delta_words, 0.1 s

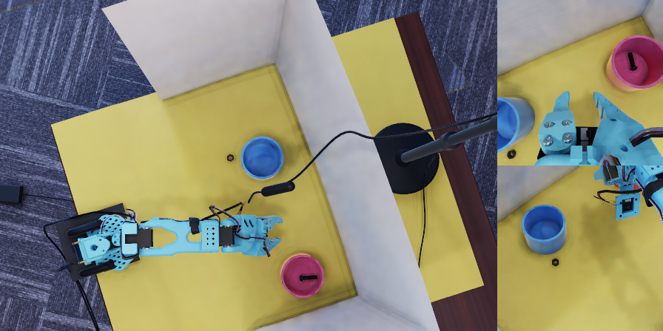R 50 1397 -25, 56 83 1, -8 7 -99, 27. Camera 1494, 0 100 7, 100 0 0

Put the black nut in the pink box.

R left 16 away 23 tipaway 3 tipleft 1 open 1
